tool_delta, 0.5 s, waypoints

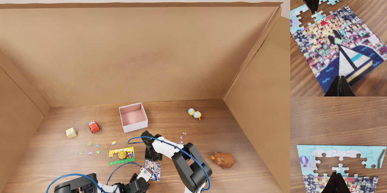R 41 881 302, -1 100 2, 99 1 -12, 2. L -2 893 198, 48 69 54, 74 1 -67, 2. Camera 909, -1 72 70, 100 1 0

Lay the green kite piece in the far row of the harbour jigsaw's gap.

R503499491501501499499 L495499500501498501501
